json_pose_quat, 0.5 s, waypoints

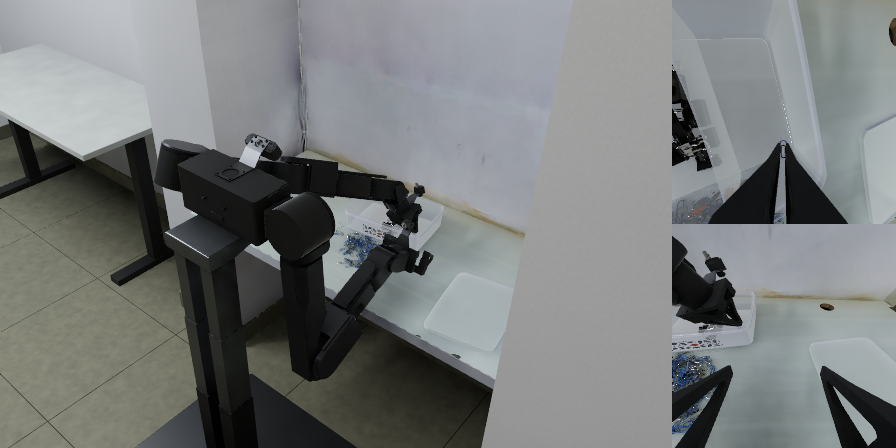R 443 -231 120, 93 0 -36, 0 -100 1, 99. L 607 -119 57, 31 -34 -89, -13 -94 32, 5. Camera -818 -1002 1214, 63 53 -56, 65 -76 0
{"right": {"position": [0.443, -0.231, 0.120], "rotation": [0.003, 0.824, 0.002, 0.566], "gripper": 0.099}, "left": {"position": [0.607, -0.119, 0.057], "rotation": [0.170, 0.970, -0.037, 0.168], "gripper": 0.005}}

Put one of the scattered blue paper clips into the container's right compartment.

{"left": {"position": [0.614, -0.122, 0.055], "rotation": [0.180, 0.966, -0.042, 0.182], "gripper": 0.004}}
